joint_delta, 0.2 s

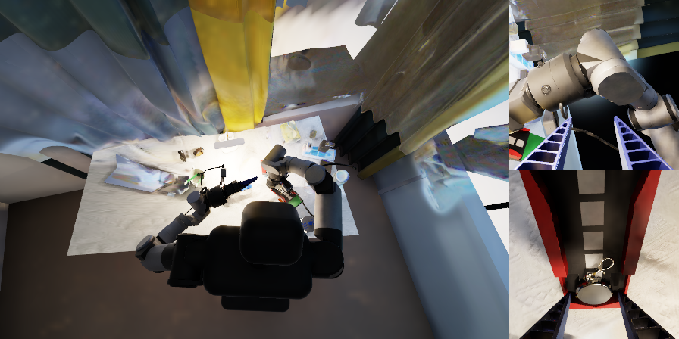R joints -90 -26 103 -64 78 -71 -74, 349 -111 36, -26 -23 -94, -65 76 -1, 53. L joints -1 46 -30 -115 155 27 130, 326 14 270, 49 -86 12, -18 4 98, 50. Camera 42 21 1297, 30 0 -95, 3 -100 1

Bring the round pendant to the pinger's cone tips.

R504498495500501501501457 L486538498500489502494501
